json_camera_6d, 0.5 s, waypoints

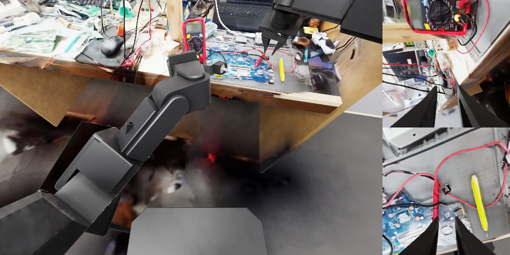R 257 -252 555, 8 42 90, 86 42 -27, 21. L -41 -176 474, -30 -59 75, 10 76 64, 26. Base. Camera 411, 0 -51 -86
{"right": {"position": [0.257, -0.252, 0.555], "rotation": [0.497, -0.804, 0.328, 0.864, 0.422, -0.274], "gripper": 0.021}, "left": {"position": [-0.041, -0.176, 0.474], "rotation": [0.949, -0.267, 0.168, 0.102, 0.763, 0.638], "gripper": 0.026}, "base": [0.000, 0.000, 0.000]}

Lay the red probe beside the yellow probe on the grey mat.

{"right": {"position": [0.247, -0.259, 0.559], "rotation": [0.544, -0.785, 0.296, 0.834, 0.467, -0.295], "gripper": 0.023}, "left": {"position": [-0.041, -0.176, 0.474], "rotation": [0.949, -0.267, 0.170, 0.101, 0.764, 0.637], "gripper": 0.028}, "base": [0.000, 0.000, 0.000]}
